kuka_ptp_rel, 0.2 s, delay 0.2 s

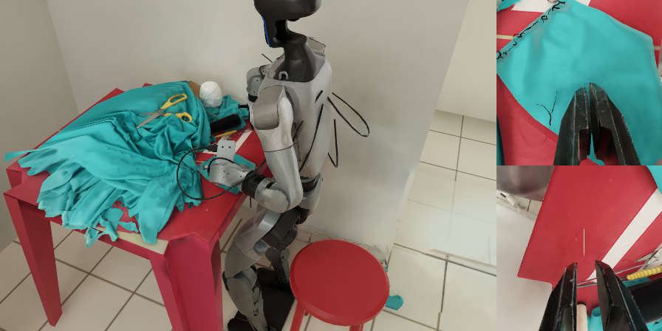R joints -28 -64 61 -42 -33 42 74, 157 -161 57, 0 -1 -100, 89 46 -1, 14. L joints 16 21 -13 -26 23 20 -61, 159 41 22, 25 -72 -65, -95 -33 0, 0. Camera -277 880 848, 31 -70 -64, -91 -41 0

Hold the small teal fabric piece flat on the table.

R: PTP_REL {A1 -1.17, A2 0.05, A3 2.25, A4 0.73, A5 0.88, A6 0.53, A7 -1.85}
R: GRIP(13.1)
L: PTP_REL {A1 0.13, A2 0.17, A3 0.22, A4 1.01, A5 -0.31, A6 -1.11, A7 0.30}
